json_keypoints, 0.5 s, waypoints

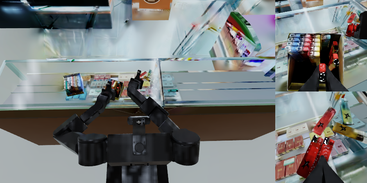R 600 -21 25, 65 -23 -73, -35 -94 -2, 0. L 493 172 84, 77 -28 -57, -34 -94 0, 9. Camera -146 20 1181, 49 -2 -87, -3 -100 1
{"right": {"points": [522.1, 6.2, 112.5, 603.3, -11.5, 25.4, 596.4, -30.3, 25.1]}, "left": {"points": [400.8, 206.5, 152.3, 488.3, 158.5, 84.0, 498.4, 186.1, 83.9]}}

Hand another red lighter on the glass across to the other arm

{"right": {"points": [517.0, 4.5, 97.8, 599.5, -15.1, 12.3, 592.7, -33.9, 12.4]}, "left": {"points": [400.4, 206.4, 138.2, 488.9, 162.9, 69.2, 495.8, 181.7, 69.1]}}
